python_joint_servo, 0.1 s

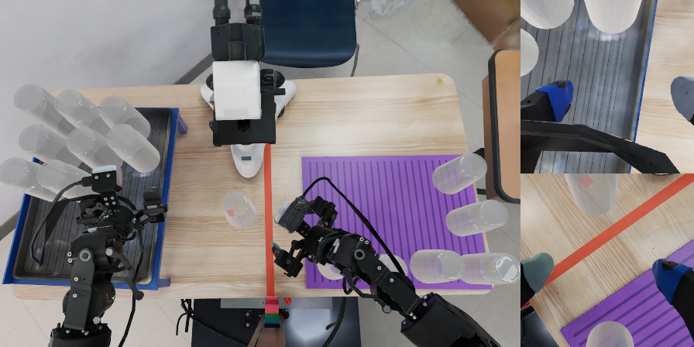R joints 8 39 -41 113 33 8 -42, 236 -39 140, 35 50 -79, 82 -57 0, 87. L joints 8 -40 -9 117 -38 19 64, 298 277 205, 63 9 -77, 13 -99 -1, 78. Camera 141 -13 868, 29 4 -96, 0 -100 -5
right.servo_j([0.148, 0.682, -0.720, 1.979, 0.582, 0.144, -0.739])
right.gripper.move(0.087)
left.servo_j([0.132, -0.704, -0.149, 2.040, -0.658, 0.336, 1.111])
left.gripper.move(0.078)

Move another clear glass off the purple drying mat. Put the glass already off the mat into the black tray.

right.servo_j([0.008, 0.939, -0.620, 2.114, 0.679, 0.171, -0.688])
left.servo_j([0.126, -0.639, 0.065, 2.071, -0.586, 0.257, 1.020])
left.gripper.move(0.079)
